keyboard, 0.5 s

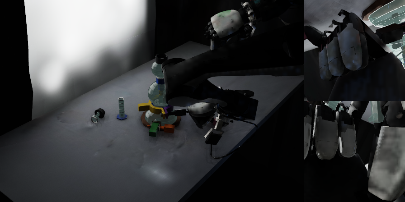R 233 525 1164, -5 92 -39, 100 5 0, 15, tips 43 94 67, 45 52 72, 27 74 5, 40 74 -9, 51 73 -27. L 214 725 1089, 53 51 67, -79 3 61, 14, tips 36 -93 67, 35 -51 68, 12 -75 5, 24 -76 -10, 38 -77 -26. Camera 737, 0 51 86, 100 0 0

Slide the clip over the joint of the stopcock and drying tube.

R> x15 L> d1 r1 w2 x14
